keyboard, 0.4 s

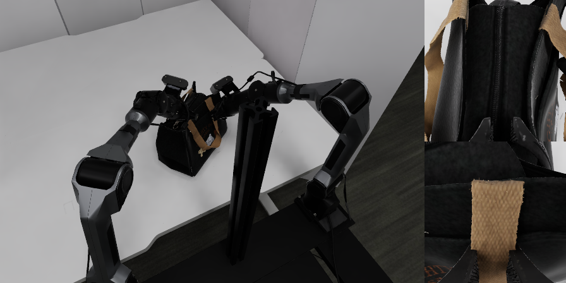R 7 784 733, -61 72 33, 63 18 76, 18. L -91 738 691, 27 78 56, 91 -2 -42, 11. Camera 937, 0 79 61, 100 0 0

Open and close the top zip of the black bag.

R> x18 L> a19 f3 s40 i13 q7 l4 x1
